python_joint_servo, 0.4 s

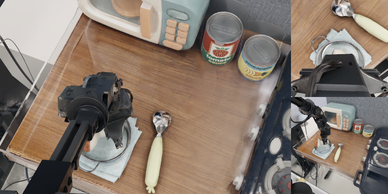R joints 20 13 28 3 49 61, 277 99 60, 1 1 -100, -72 -70 -1, 17. Camera 61 -58 770, 37 16 -91, 39 -92 0
arm.servo_j([0.347, 0.224, 0.491, 0.054, 0.856, 1.065])
arm.gripper.move(0.017)

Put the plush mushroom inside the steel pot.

arm.servo_j([0.358, 0.281, 0.511, 0.051, 0.791, 1.071])
arm.gripper.move(0.000)
